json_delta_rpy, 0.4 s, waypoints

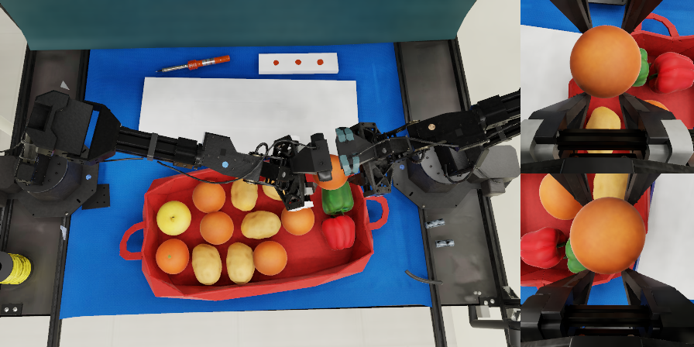R -34 -230 134, 0 42 -91, 99 12 6, 34. L -44 -152 129, 15 -63 -76, -99 -15 -7, 35. Camera -300 -30 977, 30 -1 -95, -2 -100 0

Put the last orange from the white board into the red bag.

{"right": {"position": {"x": -95.4, "y": 39.6, "z": 3.8}, "rotation": {"roll": 2.2, "pitch": -4.8, "yaw": 1.6}, "grip": 0.54}, "left": {"position": {"x": -100.1, "y": 32.6, "z": 7.8}, "rotation": {"roll": 0.0, "pitch": -3.7, "yaw": -0.5}, "grip": 0.54}}
